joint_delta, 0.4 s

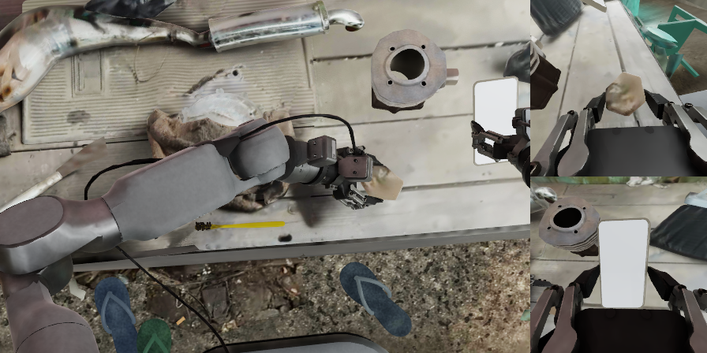R joints -92 -24 14 120 111 10 20, 448 -387 119, 65 1 -76, 1 -100 0, 81. L joints 7 -68 60 -82 -36 18 33, 378 -194 15, -9 -73 -67, -99 12 0, 64. Camera 163 37 1119, 22 -2 -98, -9 -100 0

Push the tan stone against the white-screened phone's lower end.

R500500500500500500500459 L490486490502490520501459
